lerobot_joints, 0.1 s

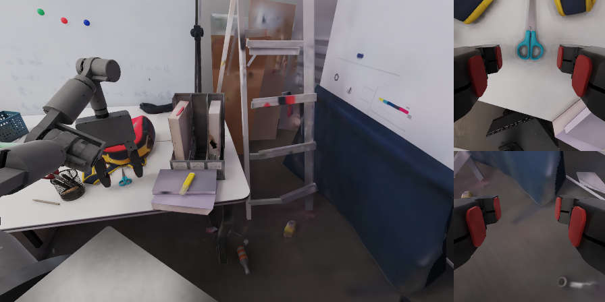R joints 103 -93 76 65 -21 -32 -153, 713 -413 -215, 76 -1 -65, -1 -100 0, 106. L joints -147 -47 102 -54 -34 113 -43, 489 765 36, -1 0 -100, 85 -53 -1, 106. Torso joints 434. Base. Head 31 35. Camera 123 27 662, 70 42 -57, 51 -86 0
{"right_j1.pos": 103.3, "right_j2.pos": -93.2, "right_j3.pos": 76.3, "right_j4.pos": 65.4, "right_j5.pos": -20.8, "right_j6.pos": -32.0, "right_j7.pos": -153.0, "right_grip.pos": 100, "left_j1.pos": -147.3, "left_j2.pos": -47.3, "left_j3.pos": 101.6, "left_j4.pos": -54.4, "left_j5.pos": -34.2, "left_j6.pos": 113.2, "left_j7.pos": -43.4, "left_grip.pos": 100, "t1.pos": 434.2, "forward.pos": 0.0, "left.pos": 0.0, "turn_left.pos": 0.0, "pan.pos": 31.0, "tilt.pos": 35.4}

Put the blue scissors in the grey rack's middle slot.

{"right_j1.pos": 103.3, "right_j2.pos": -93.2, "right_j3.pos": 76.3, "right_j4.pos": 65.4, "right_j5.pos": -20.8, "right_j6.pos": -32.0, "right_j7.pos": -153.0, "right_grip.pos": 100, "left_j1.pos": -145.4, "left_j2.pos": -47.3, "left_j3.pos": 100.9, "left_j4.pos": -55.1, "left_j5.pos": -34.2, "left_j6.pos": 112.5, "left_j7.pos": -43.6, "left_grip.pos": 100, "t1.pos": 434.2, "forward.pos": -0.2, "left.pos": -0.1, "turn_left.pos": 0.0, "pan.pos": 30.9, "tilt.pos": 35.4}
